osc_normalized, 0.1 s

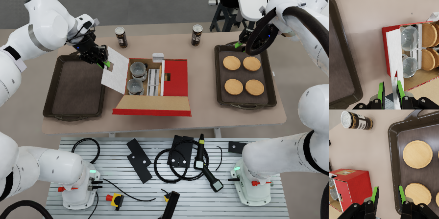R 508 -383 189, 12 49 -86, -17 -84 -51, 41. L 418 238 220, -10 -39 -92, -7 -92 39, 25. Camera -151 -9 959, 42 0 -91, -4 -100 -1

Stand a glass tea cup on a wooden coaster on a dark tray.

[-0.009, 0.089, -0.001, -0.039, 0.010, 0.011, 0.23, 0.000, 0.000, 0.000, 0.000, 0.000, 0.000, 0.42]
